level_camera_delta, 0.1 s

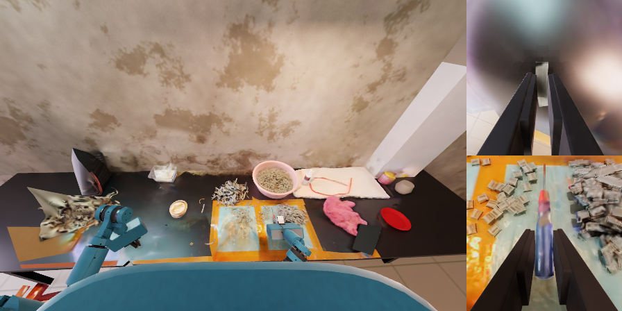R 227 817 392, -3 77 64, 100 -1 5, 14. L -471 831 302, 0 100 1, 79 0 61, 8. Base. Camera 857, 0 65 76, 100 0 0

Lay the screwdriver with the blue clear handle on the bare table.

R500488501500500500486 L500488501500500500492 B500500500
